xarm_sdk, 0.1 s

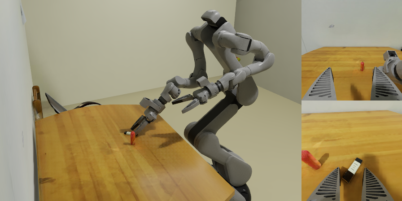R 536 57 26, 68 -10 -72, -14 -99 1, 68. L 342 256 227, 94 -1 -35, -1 -100 2, 119. Camera 1023 1686 839, -32 -88 -34, -94 34 0
right.set_servo_cartesian([535.7, 57.0, 25.5, 179.5, -43.7, -7.5])
right.set_gripper_position(483)
left.set_servo_cartesian([341.8, 255.9, 227.0, 177.2, -69.6, 2.3])
left.set_gripper_position(844)

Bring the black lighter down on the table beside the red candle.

right.set_servo_cartesian([537.8, 57.9, 25.6, 179.8, -43.8, -7.8])
right.set_gripper_position(482)
left.set_gripper_position(842)
